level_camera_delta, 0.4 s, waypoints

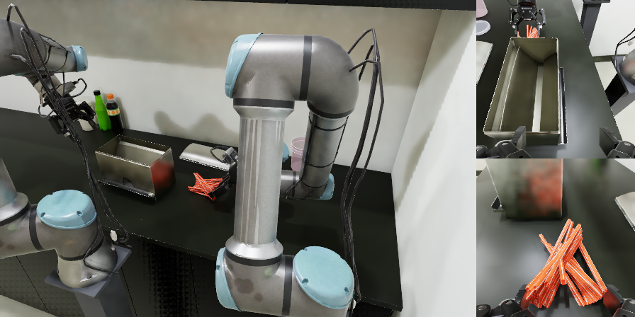R -82 711 898, -64 71 30, 43 1 90, 87. L -524 528 963, 52 82 -24, -42 0 -91, 87. Camera 744, 0 54 84, 100 1 0

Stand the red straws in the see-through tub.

R500502500500500499460 L500500500500500500500
